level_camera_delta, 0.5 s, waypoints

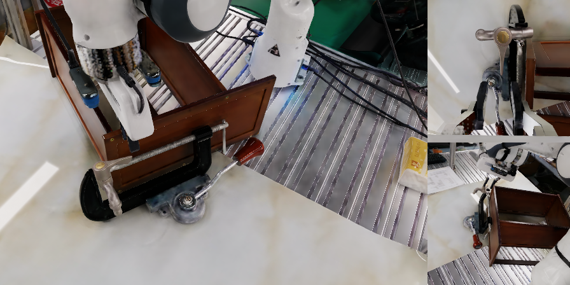R -83 557 422, 14 97 -17, -46 22 86, 27. Camera 776, 9 79 61, 99 -11 0

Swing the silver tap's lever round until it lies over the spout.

R490506494499506499499
